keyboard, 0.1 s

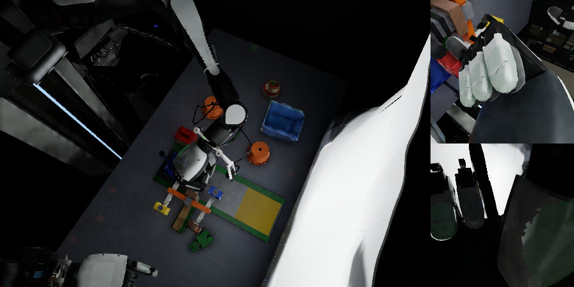R -205 677 -64, 29 90 32, -95 25 15, 95, tips 29 132 73, 30 10 82, 22 75 8, 38 73 -4, 53 71 -16. L -48 743 182, -6 100 0, -83 -5 -55, 37, tips 27 -104 79, 26 -41 82, 19 -74 16, 36 -73 4, 52 -73 -8. Camera 850, 0 93 37, 100 0 0

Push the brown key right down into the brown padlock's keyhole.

L> x37 thumb 1 8 -2 index 0 -6 -2
